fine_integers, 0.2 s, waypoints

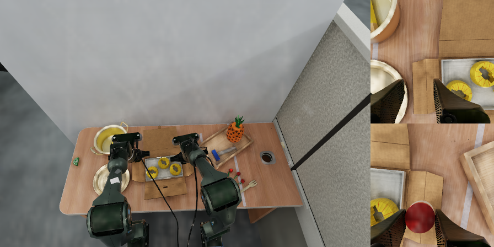R 304 -65 75, 23 1 -97, 19 -98 3, 31. L 294 184 124, 32 3 -95, 10 -100 0, 34. Camera -122 -37 1001, 56 -2 -83, -3 -100 0
30385,-6531,7500,30970,3084,3620,3121,29429,18376,12426,-30792,-1504,-5089,3428

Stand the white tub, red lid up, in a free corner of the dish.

32319,-3591,7685,30905,2378,4167,2112,29429,18370,12420,-30793,-1501,-5086,3408
